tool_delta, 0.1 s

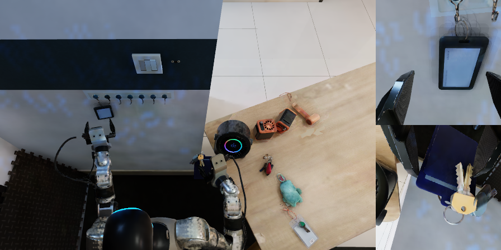R 68 976 321, -46 43 78, -88 -14 -45, 58. L -356 894 463, -22 -5 98, 97 11 22, 80. Camera 1121, -1 89 45, 100 1 0

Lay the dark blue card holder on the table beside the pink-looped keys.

R512481470505507501460 L502510500500500500500
